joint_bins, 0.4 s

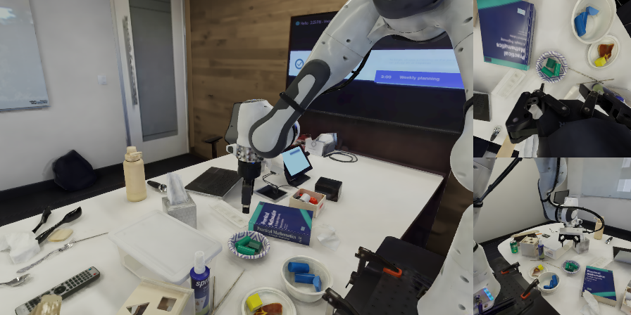R joints -31 32 25 -123 -26 150 -22, 560 -38 201, 0 1 -100, -58 82 0, 87. Camera 80 551 645, 63 -70 -34, -73 -68 3

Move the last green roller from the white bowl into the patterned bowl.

128 128 128 128 128 128 128 255
